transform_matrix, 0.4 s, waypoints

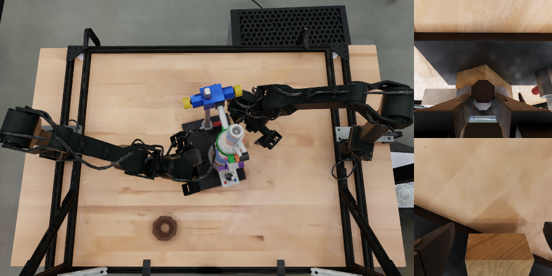R 54 -127 39, -17 18 -97, -70 -71 -1, 77. L -42 16 71, 18 -69 -70, 97 25 0, 22. Camera -160 -3 949, 21 1 -98, 0 -100 -1
right matrix: 0.694 -0.700 -0.170 0.054 -0.676 -0.715 0.180 -0.127 -0.248 -0.010 -0.969 0.039; gripper: 0.077
left matrix: -0.178 0.967 0.180 -0.042 0.680 0.253 -0.688 0.016 -0.711 0.000 -0.703 0.071; gripper: 0.022

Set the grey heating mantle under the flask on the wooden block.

right matrix: 0.700 -0.694 -0.169 0.061 -0.671 -0.720 0.176 -0.134 -0.244 -0.010 -0.970 0.040
left matrix: -0.178 0.967 0.180 -0.042 0.680 0.253 -0.689 0.016 -0.712 -0.001 -0.702 0.071; gripper: 0.000
